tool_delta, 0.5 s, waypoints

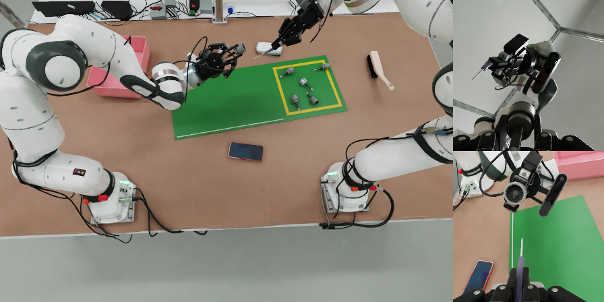R 189 658 630, -69 67 -27, -13 25 96, 10. L 45 655 601, 84 -52 14, -49 -65 58, 32. Camera 1018, 1 95 31, 100 -1 0

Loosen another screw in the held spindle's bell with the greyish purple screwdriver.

R455530557509511481491 L498502502500500524468
